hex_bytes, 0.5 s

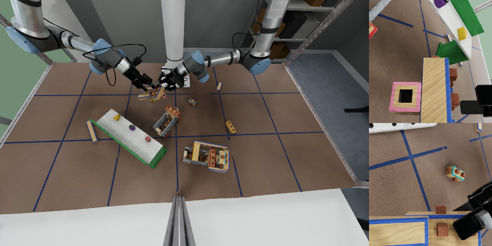R -192 587 506, 62 77 -14, 73 -63 -26, 87. L -137 599 532, -78 57 -24, -61 -78 14, 44. Camera 809, 4 91 42, 100 -5 0

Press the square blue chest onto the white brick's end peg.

8118AC56D80080080000292284A62A8367D58C3F37
